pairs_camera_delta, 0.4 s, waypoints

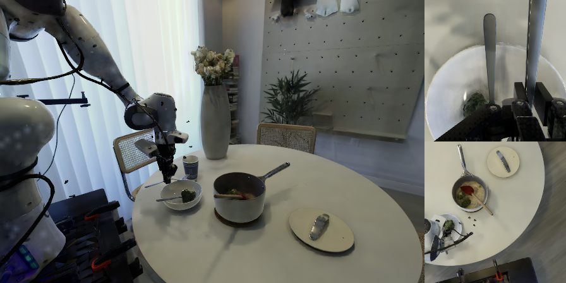R -186 158 842, -3 95 31, -64 -26 73, 9. Camera 559, -2 -94 -35

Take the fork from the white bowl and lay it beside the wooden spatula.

position x=+47 y=+71 z=-99 rotation rx=+5.0 ry=+12.4 rz=-3.1 grip=-9
